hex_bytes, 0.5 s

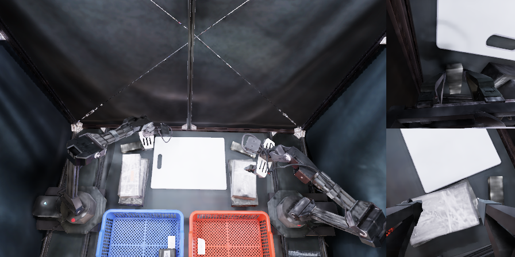R 256 1016 378, -44 88 19, 39 0 92, 60. L -226 1236 544, -16 99 -6, 25 -1 -97, 41. Camera 1255, 2 89 46, 100 -3 0

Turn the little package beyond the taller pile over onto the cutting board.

8008008008008008000008788625398629787706AC
